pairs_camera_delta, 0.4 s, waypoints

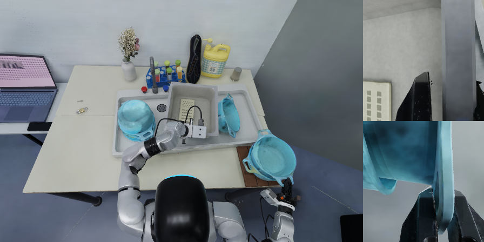R 430 242 723, 37 -79 48, 5 -50 -86, 5. L 62 52 815, 51 12 85, -10 99 -9, 15. Camera 868, 5 -51 -86

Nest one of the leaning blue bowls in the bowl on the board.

R: position x=+1 y=+6 z=+11 rotation rx=-0.8 ry=+0.1 rz=+0.6 grip=-5 | L: position x=+0 y=+0 z=+0 rotation rx=+0.0 ry=-0.1 rz=+0.0 grip=-15
